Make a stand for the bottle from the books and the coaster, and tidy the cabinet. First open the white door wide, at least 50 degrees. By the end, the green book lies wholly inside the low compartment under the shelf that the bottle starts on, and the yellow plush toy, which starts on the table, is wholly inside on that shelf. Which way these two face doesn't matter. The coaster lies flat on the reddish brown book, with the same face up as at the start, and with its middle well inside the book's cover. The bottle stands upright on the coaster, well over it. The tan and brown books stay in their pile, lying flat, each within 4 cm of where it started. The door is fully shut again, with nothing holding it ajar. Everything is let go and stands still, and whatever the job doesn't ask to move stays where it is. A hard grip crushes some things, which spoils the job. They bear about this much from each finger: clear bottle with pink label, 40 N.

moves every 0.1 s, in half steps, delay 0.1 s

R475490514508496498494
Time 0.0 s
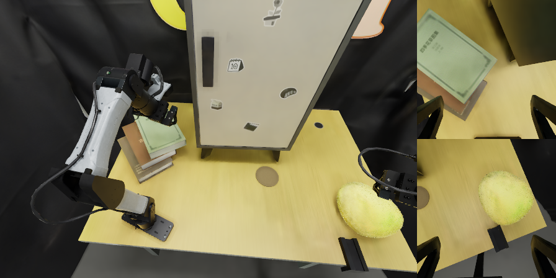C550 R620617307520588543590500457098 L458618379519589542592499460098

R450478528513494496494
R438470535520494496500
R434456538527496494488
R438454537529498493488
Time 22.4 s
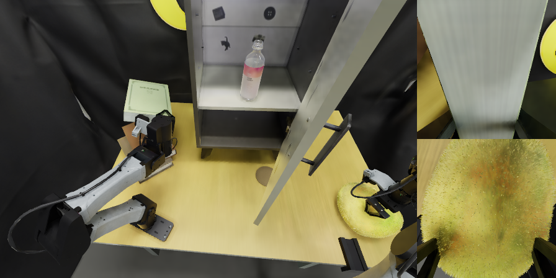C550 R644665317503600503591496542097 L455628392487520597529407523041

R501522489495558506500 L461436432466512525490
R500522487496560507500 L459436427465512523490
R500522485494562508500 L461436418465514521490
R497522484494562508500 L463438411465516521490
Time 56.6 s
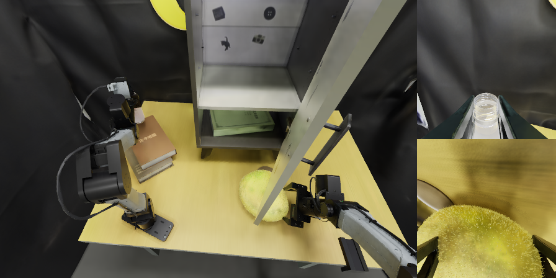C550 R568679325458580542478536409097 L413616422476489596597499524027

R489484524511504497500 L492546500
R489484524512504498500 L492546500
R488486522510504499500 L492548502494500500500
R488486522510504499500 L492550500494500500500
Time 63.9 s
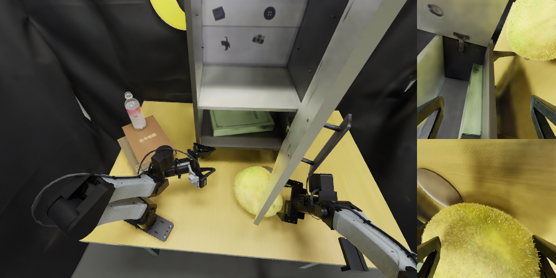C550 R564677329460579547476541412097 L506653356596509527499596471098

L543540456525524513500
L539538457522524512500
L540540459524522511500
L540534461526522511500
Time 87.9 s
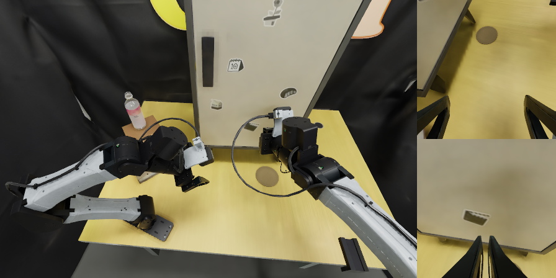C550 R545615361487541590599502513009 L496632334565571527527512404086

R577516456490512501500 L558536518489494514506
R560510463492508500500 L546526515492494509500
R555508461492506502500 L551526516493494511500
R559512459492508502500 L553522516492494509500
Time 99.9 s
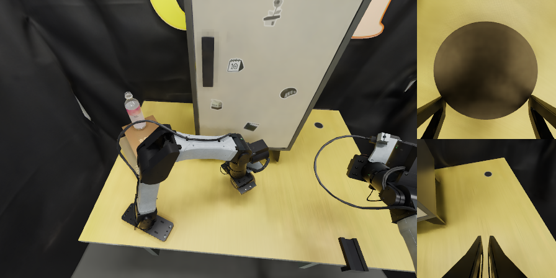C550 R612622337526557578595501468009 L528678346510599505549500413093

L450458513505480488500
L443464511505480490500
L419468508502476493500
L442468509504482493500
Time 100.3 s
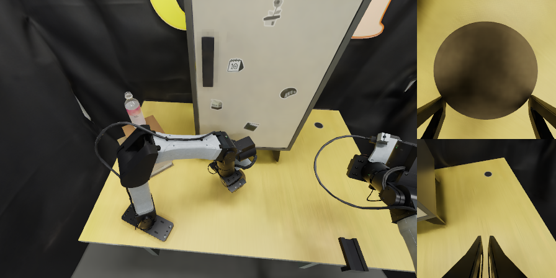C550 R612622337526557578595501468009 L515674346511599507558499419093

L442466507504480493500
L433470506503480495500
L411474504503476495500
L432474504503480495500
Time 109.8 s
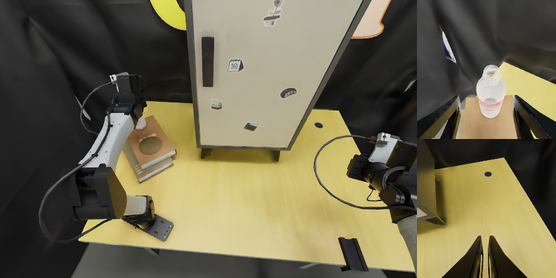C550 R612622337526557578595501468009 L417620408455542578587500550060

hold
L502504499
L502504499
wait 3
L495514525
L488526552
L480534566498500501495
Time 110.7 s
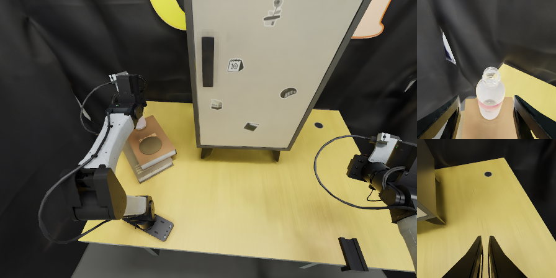C550 R612622337526557578595501468009 L417619409454541579586499550060

L473534571498502501495
L467518564504502501493
L466500562509502502495
L479486548509504502500
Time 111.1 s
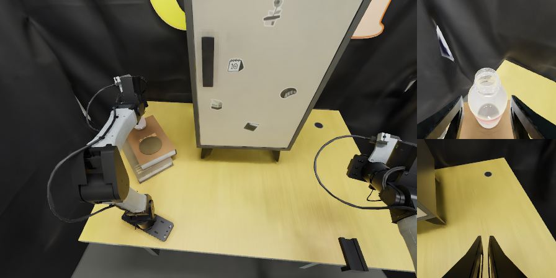C550 R612622337526557578595501468009 L414629418454545577586501551053

L488480535509504502500
L494478521507504502500
L493478517507502502500
L492482515505502503495
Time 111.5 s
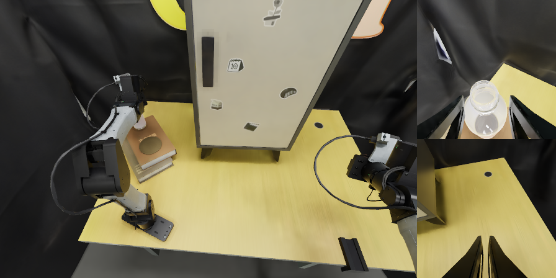C550 R612622337526557578595501468009 L413629421455544578586500550051

L491482513502502501495
L493488511502502501492
L496496507501500502492
L499506502498500501492
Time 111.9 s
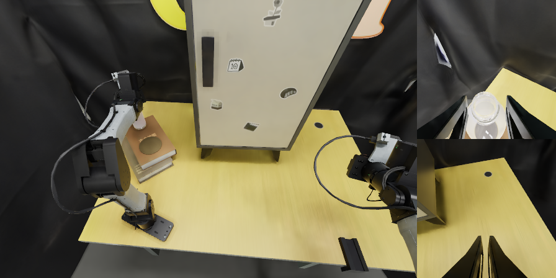C550 R612622337526557578595501468009 L412626422455541579587499550042

L501508502498500501492
L500504500498500501492
L500500500500500500492
L500500500500500500492
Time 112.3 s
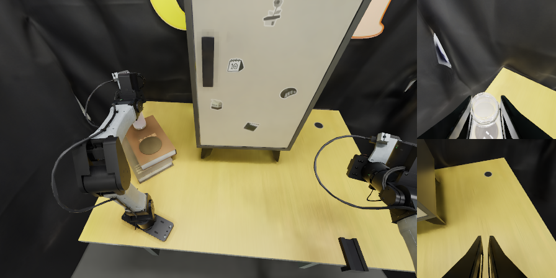C550 R612622337526557578595501468009 L412627423455542579587500550031

L500500500500500500492
L500500500500500500492
L499500498500500500495
L500500500500500500495
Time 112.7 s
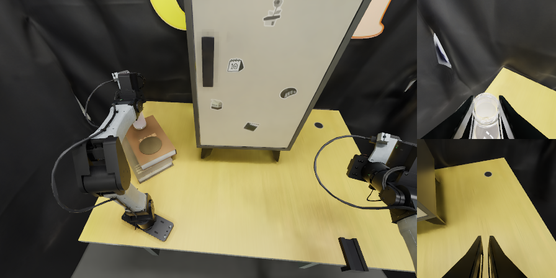C550 R612622337526557578595501468009 L412627423455542579587500550028

L499478498500500500506
L499456498
L503436491
L509434481
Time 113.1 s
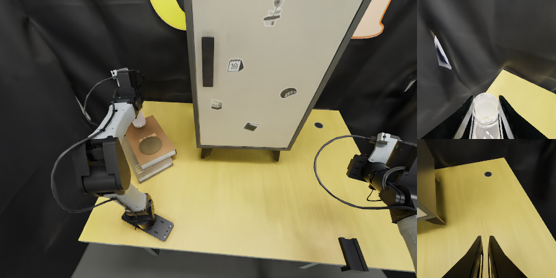C550 R612622337526557578595501468009 L412624423455541579587499550028

L524466453493500498500
L536490426491500498500
L534498427493498498500
L538504418493498498500
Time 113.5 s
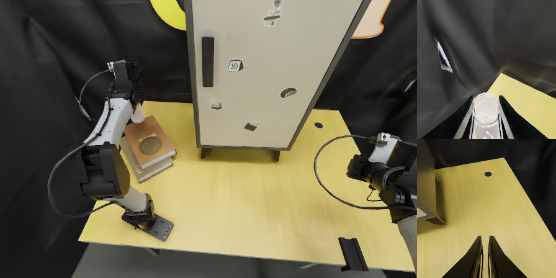C550 R612622337526557578595501468009 L415614419456540581587499548028

L535512416493496498500
L531524428491494498500
L531520424491494498500
L530516418493492498500
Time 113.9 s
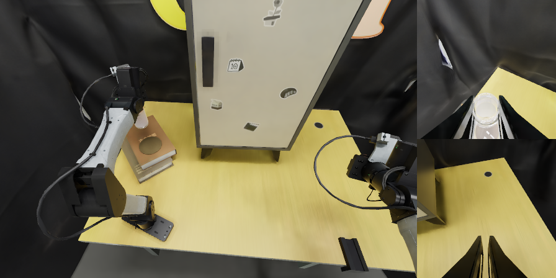C550 R612622337526557578595501468009 L421612409457540581588498547028

L526520427493494498500
L525522422494494500500
L522526427494492500500
L520532434492492500500
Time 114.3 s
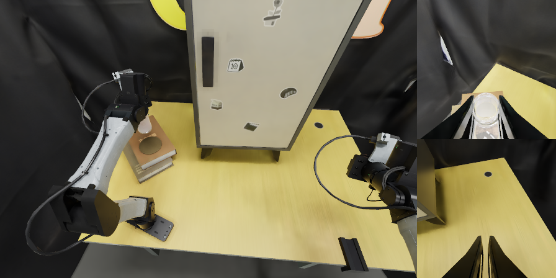C550 R612622337526557578595501468009 L427612400458539582588498547028

L508542450492492500500
L496550466492490500500
L494556475492492502500
L497542482494494502500
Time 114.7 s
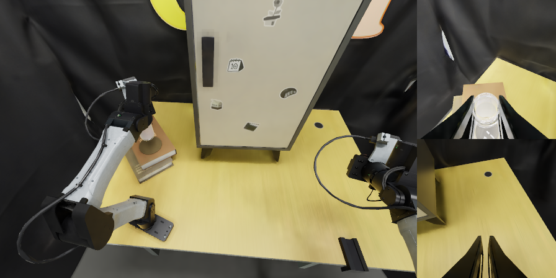C550 R612622337526557578595501468009 L429616394457541580588498548028

L497530484
L497518489
L497520489
L497522490
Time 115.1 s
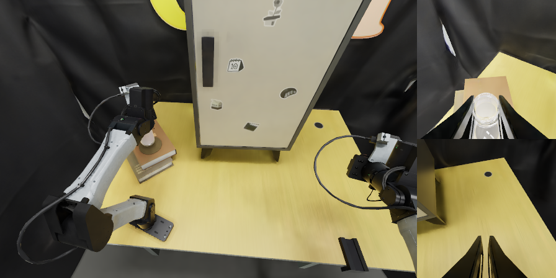C550 R612622337526557578595501468009 L429621393456543579587501549028

L500522492
L500520492
L500514492
L497508490
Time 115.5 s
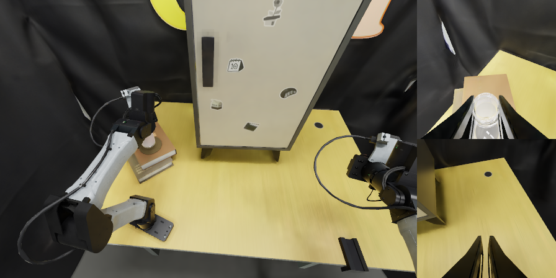C550 R612622337526557578595501468009 L429624393456543579587501549028

L497502490
L497502490
L497504490
L497504490
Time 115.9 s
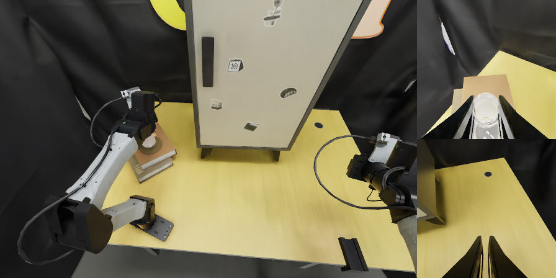C550 R612622337526557578595501468009 L429624393456543579587500549028

L498504492
L498504494
L499502498
hold
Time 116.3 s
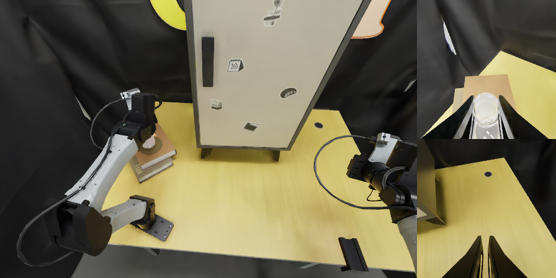C550 R612622337526557578595501468009 L429625392455542579587500550028

hold
hold
L506504500
L513508500
L510508499
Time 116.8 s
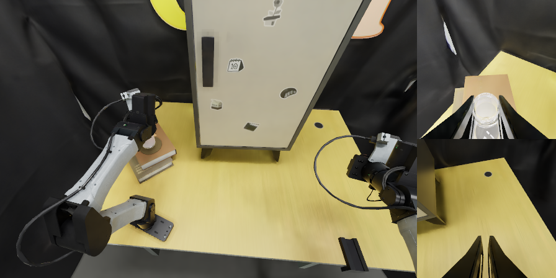C550 R612622337526557578595501468009 L430625392455542579587500550028

L504506499
L498504501500498500540
L498504501500498500540
L500504500498500501534
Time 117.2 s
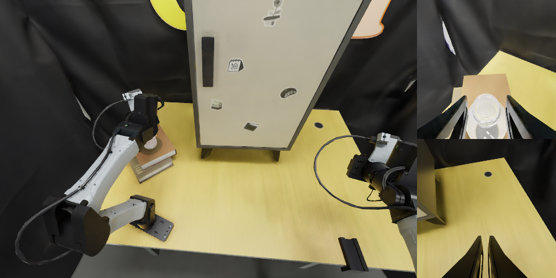C550 R612622337526557578595501468009 L431625392455541579587499550055

L500504500498500501512
L500504500498500501507
L500506500
L500506500
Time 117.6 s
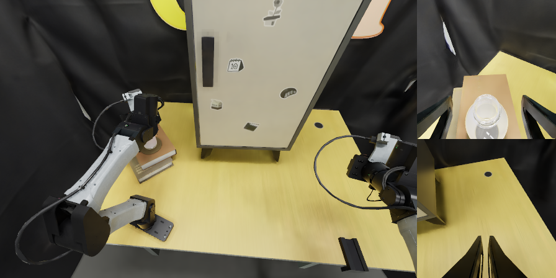C550 R612622337526557578595501468009 L430625392455541579587499550078

L500504500
hold
hold
L514490477
L527478452
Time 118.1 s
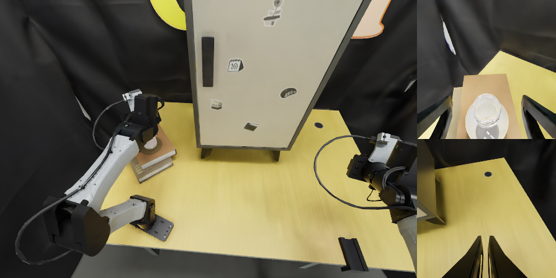C550 R612622337526557578595501468009 L431625392455541579587499550078

L524476453
L515454439
L512440430501492498500
L519424425499494498512
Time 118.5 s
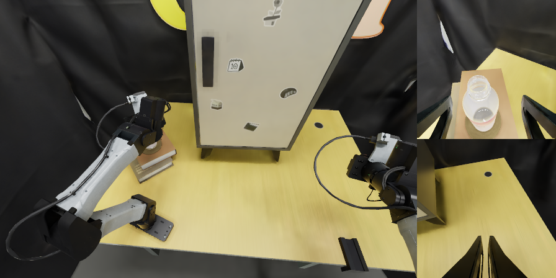C550 R612622337526557578595501468009 L437622386457542580588499547078

L511416426498492501512
L496422432495488504514
L491432436492488507508
L484464453490488509505
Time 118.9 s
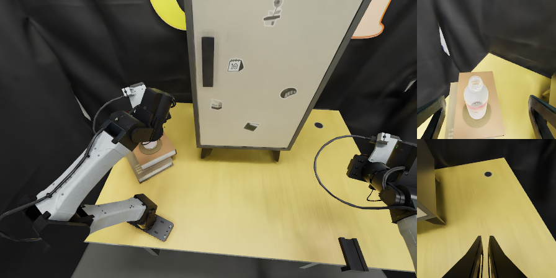C550 R612622337526557578595501468009 L444606377461540583589493545096

L478490467490488509500
L472508477490490509500
L476502482494492508500
L481496487497494505500
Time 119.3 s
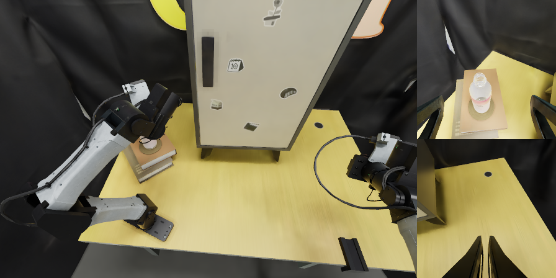C550 R612622337526557578595501468009 L444605374458543580588497547098

L484494488499496504500
L487492491
L493494496
L495494497
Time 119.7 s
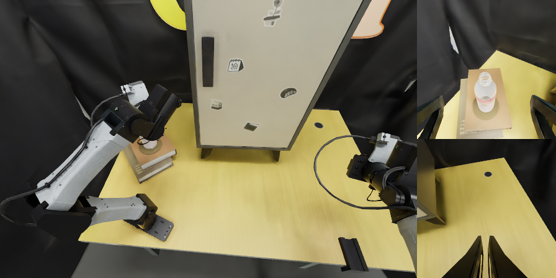C550 R612622337526557578595501468009 L443605373456543579587499549098

L498496499
hold
hold
hold
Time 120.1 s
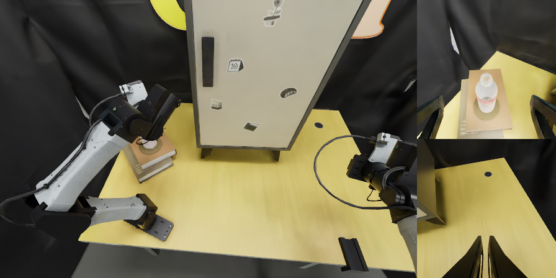C550 R612622337526557578595501468009 L442604372456542579587499549098

R500500500500500500540
R500500500500500500540
R500500500500500500540
R500500500500500500540
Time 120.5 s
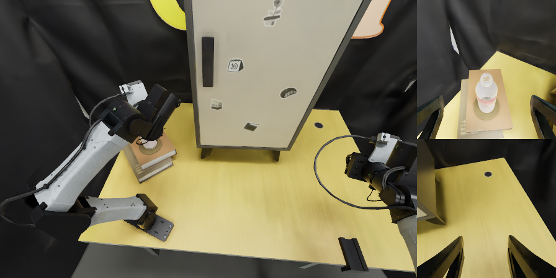C550 R612622337526557578595501468053 L442604372456542579587499549098

R500500500500500500540
R500500500500500500521
R500500500500500500505
hold
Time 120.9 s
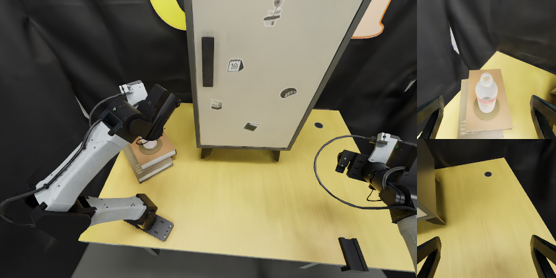C550 R612622337526557578595501468097 L442604372456542579587499549098

hold
hold
hold
hold
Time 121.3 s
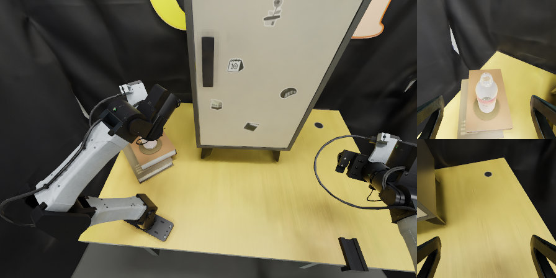C550 R612622337526557578595501468097 L442604372456542579587499549098

hold
hold
hold
hold
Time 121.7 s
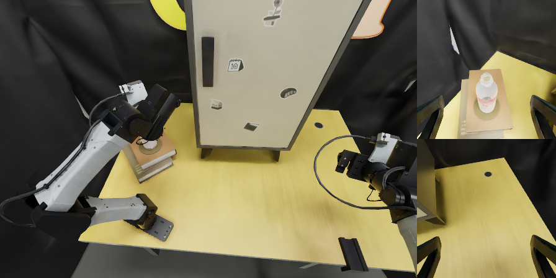C550 R612622337526557578595501468097 L442604372456542579587499549098

hold
hold
hold
hold
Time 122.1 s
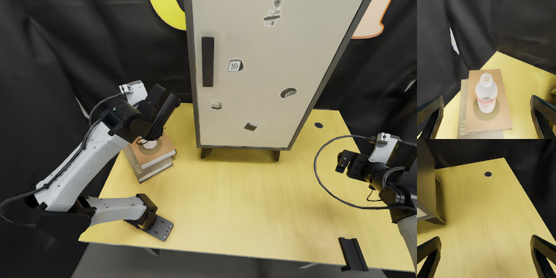C550 R612622337526557578595501468097 L442604372456542579587499549098

done
